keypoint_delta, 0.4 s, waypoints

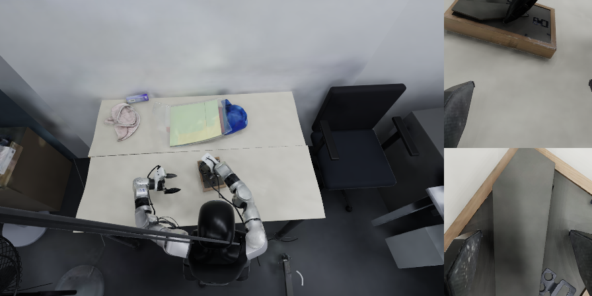R -63 1151 515, -41 84 36, 66 0 75, 61. L -218 1107 427, 90 39 21, 33 -29 -90, 81. Camera 1192, 0 87 49, 100 0 0

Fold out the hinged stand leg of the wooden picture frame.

R499501499520500522480500477 L500500500500500500500500500
